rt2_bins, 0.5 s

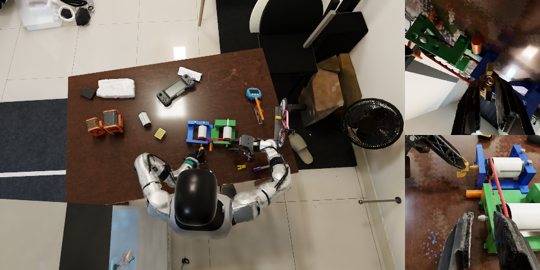R 277 -130 79, 13 92 -38, 99 -14 -1, 22. L 258 10 49, 73 -40 -55, 7 85 -52, 19. Camera 1 -12 1078, 31 2 -95, 1 -100 -1

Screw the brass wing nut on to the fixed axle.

0 128 128 128 128 128 128 184 129 130 126 131 131 128 255
